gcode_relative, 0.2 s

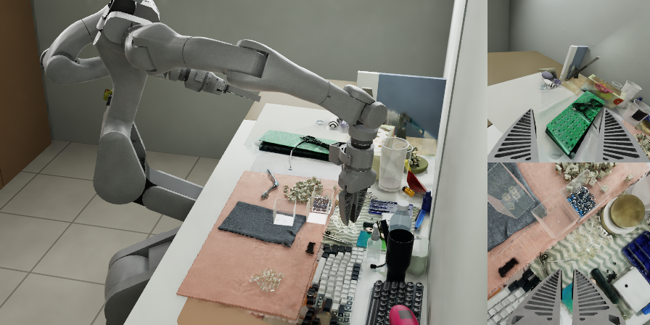R 397 -357 49, -3 6 -100, 88 48 0, 20. L 207 250 165, 92 -2 -39, 12 -94 32, 119. Base. Camera -75 -1878 1071, 10 87 -48, 99 -12 0

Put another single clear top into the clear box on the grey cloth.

T1 G91 G1 X0.7 Y2.0 Z-11.7 A0.0 B0.1 C1.5 S20.0
